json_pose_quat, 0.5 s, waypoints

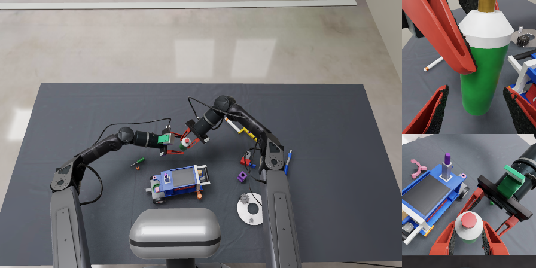R 521 1 219, -33 63 -70, 71 66 25, 36. L 535 21 169, 2 -91 -41, -98 7 -20, 61. Camera 65 -30 1208, 45 -3 -89, -3 -100 2
{"right": {"position": [0.521, 0.001, 0.219], "rotation": [0.289, -0.327, -0.863, -0.255], "gripper": 0.036}, "left": {"position": [0.535, 0.021, 0.169], "rotation": [0.334, 0.531, -0.651, 0.427], "gripper": 0.061}}

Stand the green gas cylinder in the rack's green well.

{"right": {"gripper": 0.000}, "left": {"position": [0.534, 0.010, 0.166], "rotation": [0.336, 0.532, -0.651, 0.425], "gripper": 0.062}}
